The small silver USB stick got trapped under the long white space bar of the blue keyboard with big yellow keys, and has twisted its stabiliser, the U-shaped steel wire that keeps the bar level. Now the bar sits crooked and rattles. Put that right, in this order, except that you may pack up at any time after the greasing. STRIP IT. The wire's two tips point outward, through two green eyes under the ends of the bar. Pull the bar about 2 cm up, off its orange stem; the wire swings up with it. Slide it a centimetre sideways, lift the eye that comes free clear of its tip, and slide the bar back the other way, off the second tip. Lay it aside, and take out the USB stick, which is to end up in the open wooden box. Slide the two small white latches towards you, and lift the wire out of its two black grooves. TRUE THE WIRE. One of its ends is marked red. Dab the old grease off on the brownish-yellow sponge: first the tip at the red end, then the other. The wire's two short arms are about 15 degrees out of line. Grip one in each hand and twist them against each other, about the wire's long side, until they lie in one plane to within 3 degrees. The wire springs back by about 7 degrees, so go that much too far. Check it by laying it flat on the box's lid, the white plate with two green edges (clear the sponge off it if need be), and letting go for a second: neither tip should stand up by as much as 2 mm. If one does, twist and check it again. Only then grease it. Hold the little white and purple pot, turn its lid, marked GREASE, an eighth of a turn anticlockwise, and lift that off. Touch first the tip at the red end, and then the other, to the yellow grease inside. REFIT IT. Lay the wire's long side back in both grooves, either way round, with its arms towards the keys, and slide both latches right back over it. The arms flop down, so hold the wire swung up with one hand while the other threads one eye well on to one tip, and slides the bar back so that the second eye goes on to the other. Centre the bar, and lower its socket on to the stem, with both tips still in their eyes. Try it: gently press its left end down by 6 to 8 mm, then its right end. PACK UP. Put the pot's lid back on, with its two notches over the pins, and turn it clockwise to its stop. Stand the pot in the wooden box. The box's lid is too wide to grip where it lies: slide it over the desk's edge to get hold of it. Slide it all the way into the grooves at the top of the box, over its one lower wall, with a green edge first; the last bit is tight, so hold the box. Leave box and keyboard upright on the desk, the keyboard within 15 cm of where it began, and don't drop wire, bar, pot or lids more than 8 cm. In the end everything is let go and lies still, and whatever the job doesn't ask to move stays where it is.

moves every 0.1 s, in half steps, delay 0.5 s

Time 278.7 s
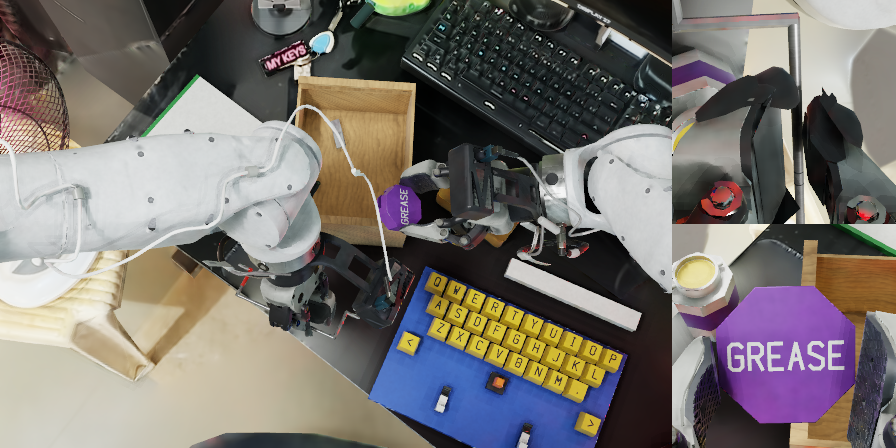C574 R519723319406535500500501600049e591651258 L491741289509592462460469414003e422642289

L463502517508502519500
L475502516506500513500
L486508510504500507500
L492514507
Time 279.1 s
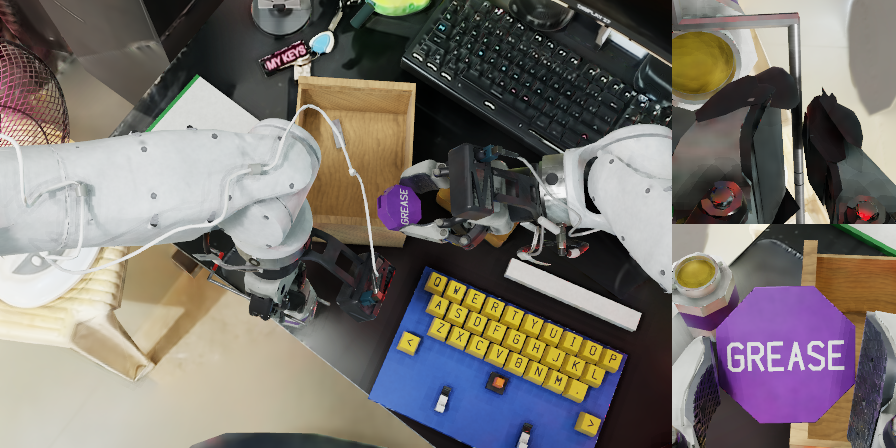C574 R519723319406535500500501600049e591651258 L482743293496595469466469411003e424639290

L492516502501500504500
L494516502
L499510502
L500508500
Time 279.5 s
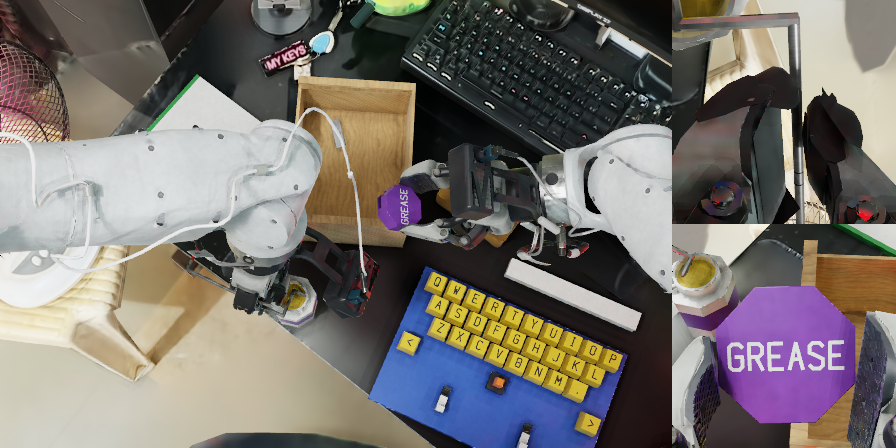C574 R519723319406535500500501600049e591651258 L477744296487595473468470410003e425638290

L502508499
L500510500
L500512500
L502506499
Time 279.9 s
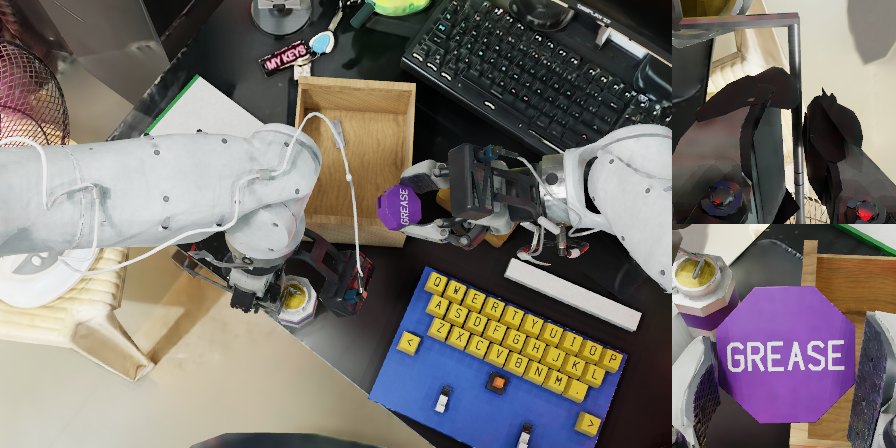C574 R519723319406535500500501600049e591651258 L476746296485595473469470410003e426639290

hold
hold
hold
hold
